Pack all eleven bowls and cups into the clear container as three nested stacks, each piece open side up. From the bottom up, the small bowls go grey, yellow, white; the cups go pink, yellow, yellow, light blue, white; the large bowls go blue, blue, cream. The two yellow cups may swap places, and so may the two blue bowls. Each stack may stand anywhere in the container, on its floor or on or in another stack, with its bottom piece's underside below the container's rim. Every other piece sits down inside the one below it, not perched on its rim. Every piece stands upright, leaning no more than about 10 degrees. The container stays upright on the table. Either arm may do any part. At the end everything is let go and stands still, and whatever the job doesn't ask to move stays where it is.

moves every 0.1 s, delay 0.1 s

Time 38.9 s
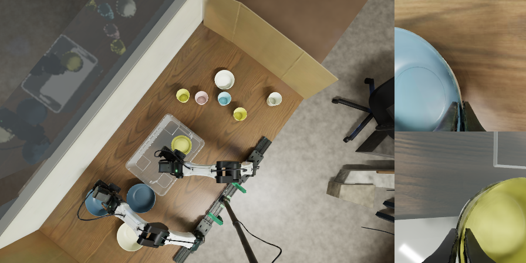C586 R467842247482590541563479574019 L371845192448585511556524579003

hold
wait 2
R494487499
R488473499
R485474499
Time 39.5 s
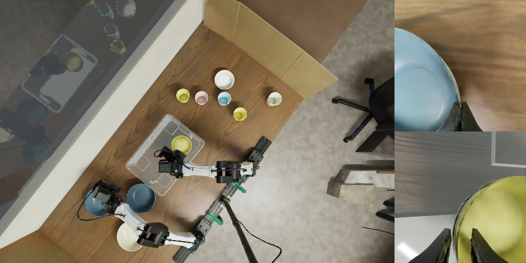C586 R466839247484590541563477574019 L371845192449585511556524579003

R489462503500500503500 L494487503
R500452506 L489475506
R505442516500502502500 L490456508
R509437526499503504500 L494443508501501504498
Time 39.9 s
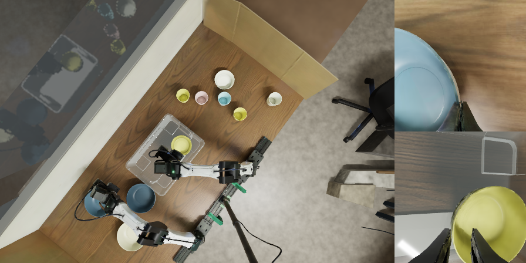C586 R465826247486590541563476574019 L370840193451587510557523579003

R518449534499503504500 L502442509502501504498
R520457534499502506500 L507447512502502504498
R520468527499500504500 L511455510501502503498
R526481524498500501500 L518455516502504503498
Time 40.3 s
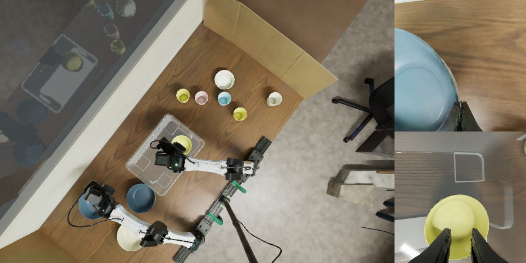C586 R470814259485589543568478570019 L370825193451587510557523579003

R531492525 L524454522502505504498
R531496525497500499500 L527454523502505504498
R528497527497500500500 L530448523503505505498
R527498529498500501500 L532443522505505507498
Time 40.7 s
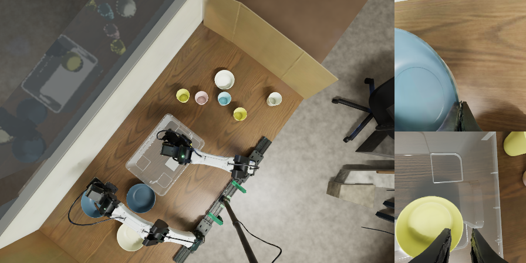C586 R478813268488590542570478567019 L378822198455589510562523575003

R522499523 L526446517505504508498
R523500524498499500505 L531453515505503507498
R523500525497499501505 L536466512503503504498
R521500521 L532478510501502502498
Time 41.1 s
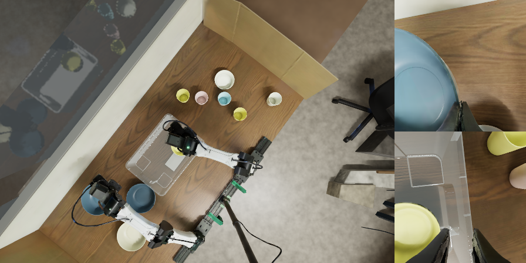C586 R484815278490590542573478565024 L385810202452586516565523572003

R522500523498500501500 L533480512501503502498
R522500524498499501500 L536479512501503503498
R520500520 L531479509502502503498
R522500523498499501500 L532476511502502504498
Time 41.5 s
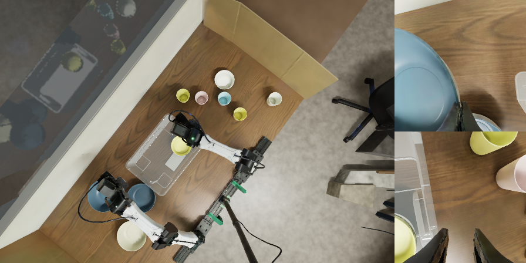C586 R491816288493591542575478562024 L395809207454587517569523569003

R522500525498499501500 L533478511502502504498
R519499520 L529482508502501504498
R521500522498499501500 L531483511502502504498
R521503524497499501500 L533484510502502504498
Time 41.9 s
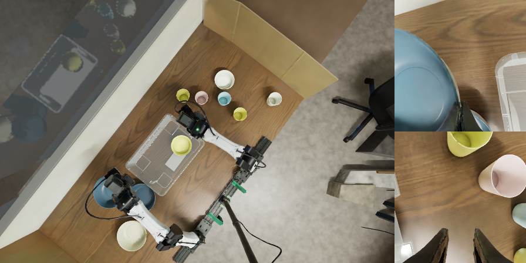C586 R497817298494591542577478560024 L403808211455587520572522566003

R519503520 L529484508501501504498
R520505523497500500505 L531484509502501504498
R518508524497499500505 L532484509502501504498
R515508522 L528485506501501503498
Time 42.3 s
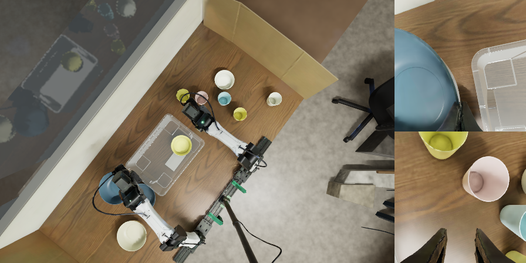C586 R504817306495591541579478557028 L411807215455587522574523563003

R515509525497499500500 L529485509502502504498
R515509528497499501500 L531486509502502504498
R511506526 L527486506501501503498
R513504528499499502500 L529485508502501503498
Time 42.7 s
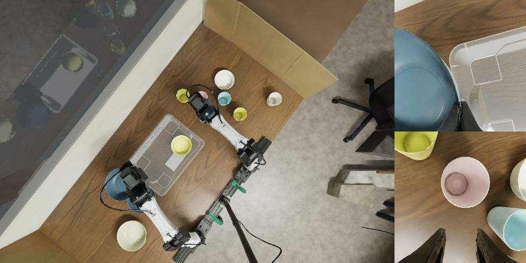C586 R511820315499592540581478554028 L419807220456587524577523559003

R513504530499499502500 L531486508502501504498
R510503527 L527486505502501504498
R513505529498499502500 L530486507502502504498
R513506531498499502500 L530486508502502503498
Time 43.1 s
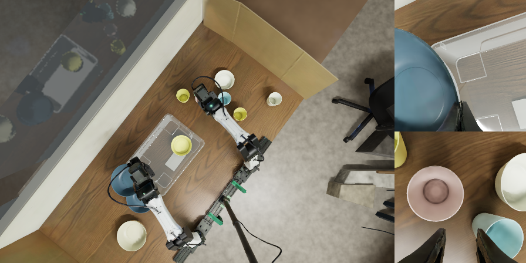C586 R516822324500592539582478552028 L426807224457587526580523556003

R511505526 L526487505502501503498
R514509527498500501500 L528487506502501503498
R514510529 L530487506502501503498
R511508525499499502500 L527487503502501503498
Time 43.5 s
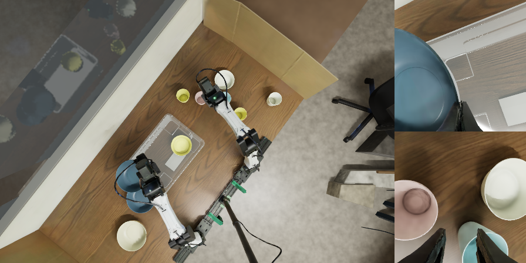C586 R521824334501592539584478549028 L434807229458586528582523553003

R513512524498499502500 L528488504501501503498
R509512524499499502500 L526488502501501503498
R509513524 L525488502501501503498
R506511517 L519487500502500503498
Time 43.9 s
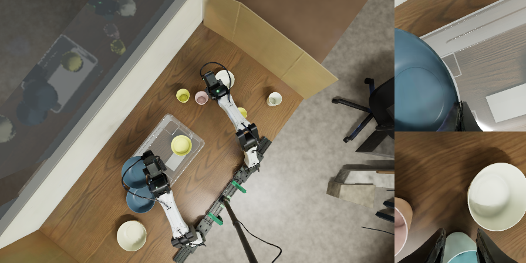C586 R526828341503592538585478547028 L442807232459586529584523549003

R503511511499498503500 L516487499502499503498
R499511509500498503500 L514488498502499503498
R500512508499498503500 L515488499502500503498
R502515505498498502500 L515488499501500503498
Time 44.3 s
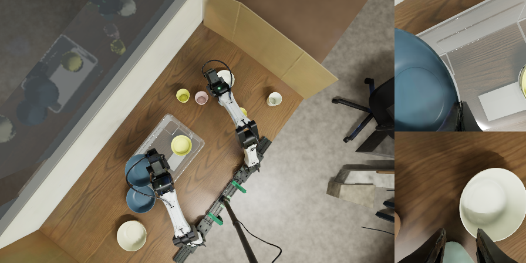C586 R527831344503592539586478547028 L445807234460586530585522548003

R502515504498498502500 L513488498501499503498
R502514503498498502500 L512488498502499503498
R502515501497498501500 L510487499503499504498
R503518500497498501500 L510487499502499503498
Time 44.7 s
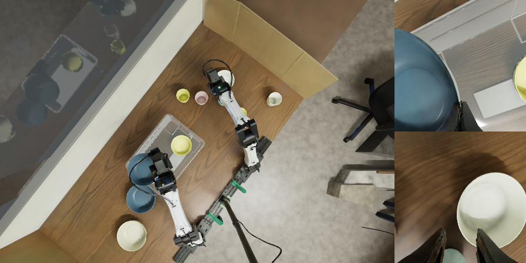C586 R527833346502592540586478546028 L448807235460587530585523547003

R503517500497498501500 L509487499502499503498
R503514498497498501500 L507487498503499503498
R503514496496498501500 L505486498503499504498
R503514495496498501500 L504487498503499504498
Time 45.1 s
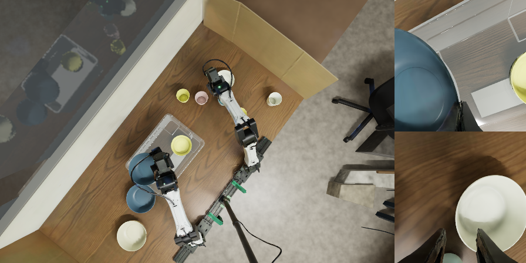C586 R527834347502591541586478546028 L449807235460587530585523547003

R503514495496498501500 L505487498503499503498
R503514495496498501500 L505487498503499503498
R502511496496498501500 L504488497502499503498
R500506498 L502491496502499502498
R499503498 L500497497
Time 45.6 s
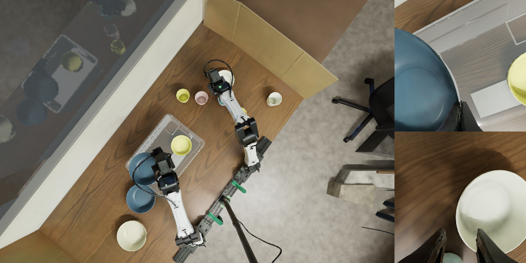C586 R529837346501593538586479548028 L450803235458585532585524548003

L500502498
L500504499
L500504500
L500503500
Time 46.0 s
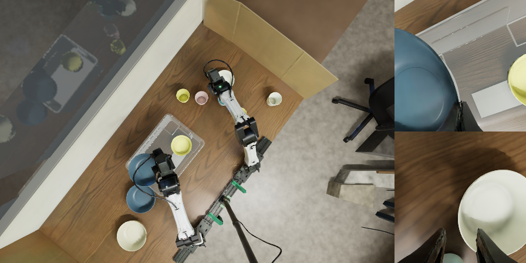C586 R528837346501593537585480548028 L450803234457585532584524548003

L500503500
L500502500
L500502500
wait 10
R501502502 L506506509
R502506503 L512511517
R504510504 L515522522
R504514505 L515529524
R504517504 L509534517
R503520502 L506543506498498501498
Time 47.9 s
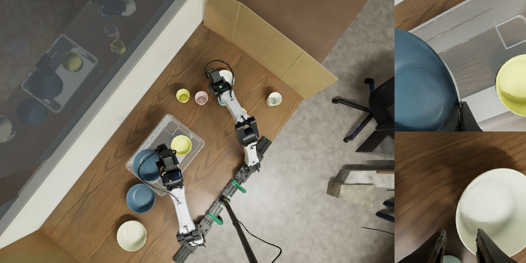C586 R529840347501593538585480548028 L455810242459584535585522547003

R502521501 L503550501496498501498
R502521501 L502551500496498501498
R502518502 L502550500497498501498
R501516502 L502548499497499500498
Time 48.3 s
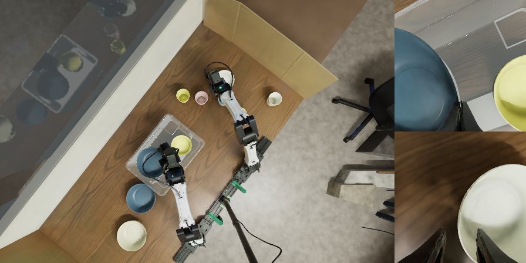C586 R530845346501593537585480548028 L456824243458584535585523548003

R501511503 L502536498496499500498
R501509503 L502531498496499500498
R501508503 L501528500
R501509502 L501528499
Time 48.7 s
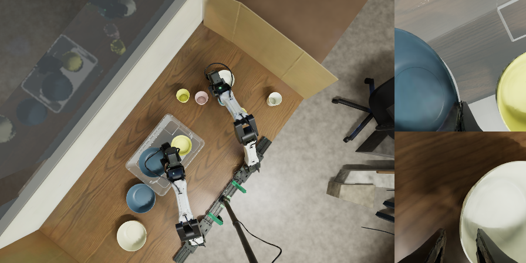C586 R530847346501593537585480548028 L456832243458584534585523548003

R501509502 L502527497497499501498
R500509503 L502524498497499501498
R500508503 L501520499
R500507504 L501519500
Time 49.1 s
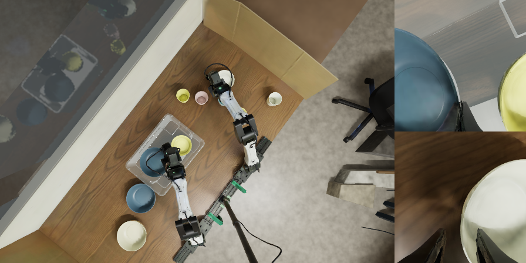C586 R530848346501593537585480548028 L456838242458584534585523548003

R500506504 L501517499
R500506505 L501515500
R499505506 L500512502
R498504509501500500495 L500510505
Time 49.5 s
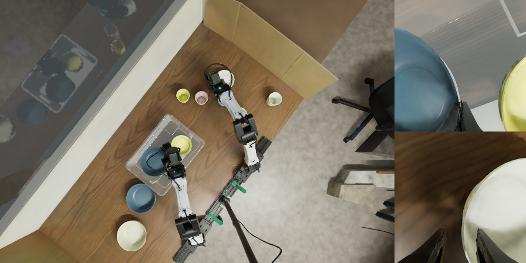C586 R530849346501593536585480548028 L456840242458585533584523548003

R497501511502500500495 L499508507
R496498511 L499504508
R496494512503500501500 L499499508
R496494511503500501500 L499498508
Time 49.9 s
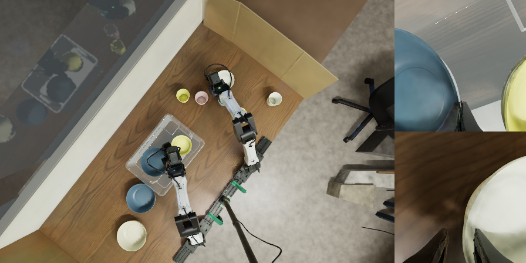C586 R530851346502594535585480549024 L456842242458585531585524548003

R496494511503500501500 L499498508
R496495510 L499498508
R497495510503500501500 L500498505
R498495507 L500498503
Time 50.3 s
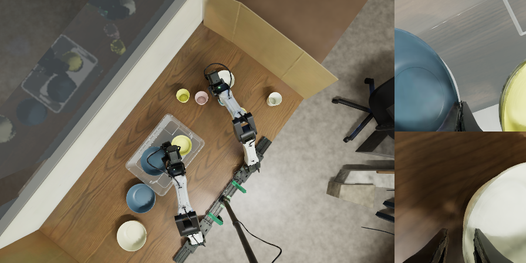C586 R529851347501593536585480549024 L456842244458585531584524548003

R499497505
R499497504
R500499503
hold
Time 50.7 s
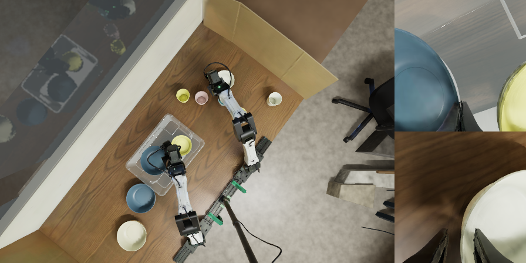C586 R529850348501593537585480548024 L456842244457585532584525549003

hold
hold
hold
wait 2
R500500500500500500476 L500500500500501500518
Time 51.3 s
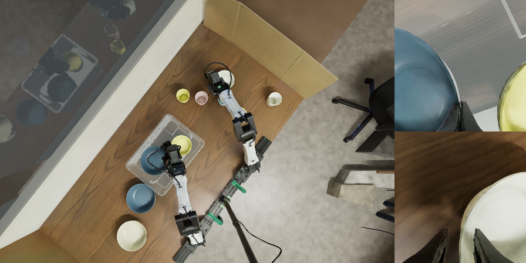C586 R529850349501593537585480548024 L456842244457585531584525548003

R500500500500500500476 L500500500500501500518
R500500500500500500494 L500500500500501499513
hold
hold
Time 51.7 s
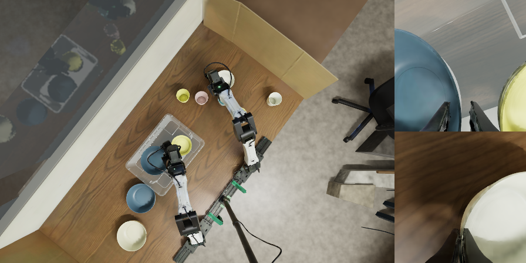C586 R529850349501593537585480548004 L456842244457585531584525548020

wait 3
R497486505 L499490506
R494472511 L497479512
R492450508 L495462508501502500500
R491437503 L494455498502503500500
R487433490502498501497 L493455480501507500500
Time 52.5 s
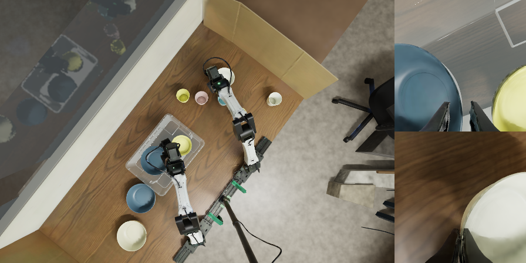C586 R528837350502594534585480549004 L456834245459586530586525545020

R482429482504497502497 L490447468503510500500
R478434475505496502497 L489449465505510501500
R474435472507495503497 L492464463503510501500
R475438471507496504497 L498484467500510500500
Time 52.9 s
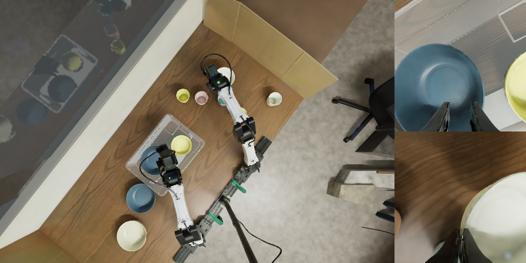C586 R524826344502595532582480554004 L452818237460584537588525540020

R479446467506497503497 L499493466498511499500
R481454463506497503497 L497491464499511499500
R487464469505498502497 L497489472500509499500
R488472464503498501497 L497486472501509500500
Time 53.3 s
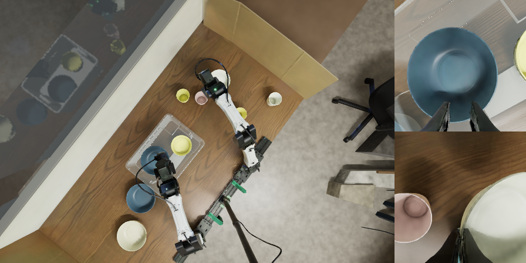C586 R517815335497593536579480558004 L450816228464585538591525532020

R488479460502498500497 L498489469501510500500
R493484467 L499494472500508499500
R489483463502498501497 L498491471501509499506
R488483460502498501497 L499492469500511499506
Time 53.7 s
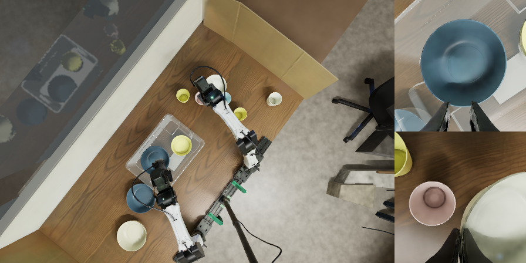C586 R512813326496594535577480561004 L448813221466584542594525525023

R493484467 L501495472500509499500
R488484465503498501497 L501493471500510499500
R487487461503498501497 L501494468500511499500
R492488469 L501497473500509499500
